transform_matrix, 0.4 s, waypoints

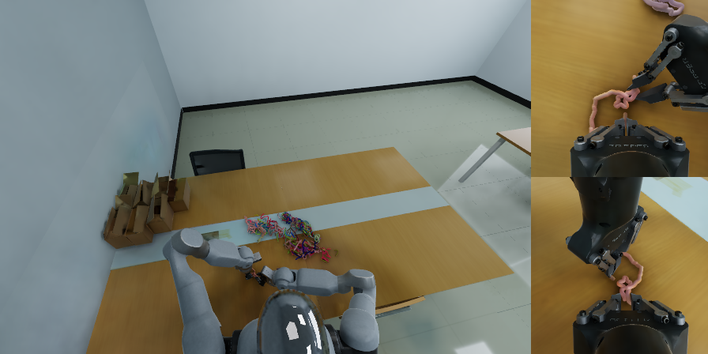R 374 101 14, 34 49 -81, 86 -50 6, 15. L 371 146 13, 0 -1 -100, -93 -36 1, 4. Camera -44 44 1339, 68 -2 -74, -5 -100 -2
right matrix: 0.375 0.864 0.336 0.374 0.715 -0.500 0.489 0.101 0.590 0.057 -0.805 0.014; gripper: 0.015
left matrix: 0.362 -0.932 -0.005 0.371 -0.932 -0.362 -0.010 0.146 0.008 0.008 -1.000 0.013; gripper: 0.004

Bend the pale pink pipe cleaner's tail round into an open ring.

right matrix: 0.380 0.861 0.338 0.372 0.710 -0.506 0.490 0.103 0.593 0.054 -0.804 0.015; gripper: 0.000
left matrix: 0.365 -0.931 0.001 0.375 -0.931 -0.365 -0.006 0.148 0.006 0.001 -1.000 0.013; gripper: 0.000
